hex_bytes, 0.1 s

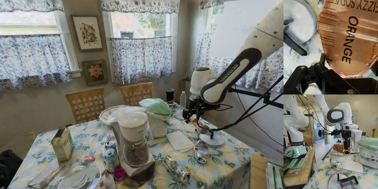R 296 468 672, -2 99 13, -97 1 -26, 73. Camera 639, -2 36 93, 100 6 0

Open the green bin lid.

6DB78B8488097E484C2A6
